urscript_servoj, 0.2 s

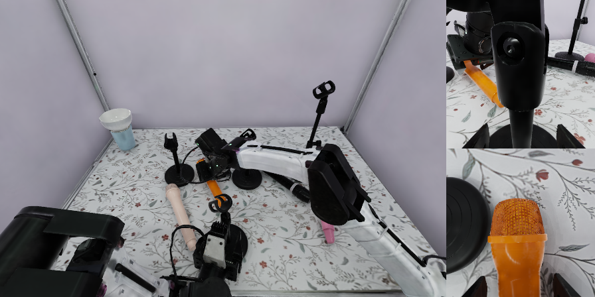R joints 51 151 132 -37 7 25, 418 80 30, 46 35 -82, 43 -89 -14, 61. L joints -89 122 44 60 -72 -19, 164 12 78, 95 -29 -9, -29 -96 2, 61. Camera -91 9 579, 77 2 -64, 2 -100 -1
servoj([0.8928, 2.6326, 2.3015, -0.6405, 0.1289, 0.4430]) # right
rq_move(88) # right
servoj([-1.5557, 2.1376, 0.7692, 1.0465, -1.2544, -0.3233]) # left
rq_move(86) # left

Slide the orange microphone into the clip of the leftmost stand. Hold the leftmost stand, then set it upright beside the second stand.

servoj([0.8927, 2.6923, 2.3924, -0.6621, 0.1301, 0.4309]) # right
rq_move(89) # right
servoj([-1.5449, 2.1721, 0.7679, 1.0905, -1.2284, -0.2934]) # left
rq_move(89) # left
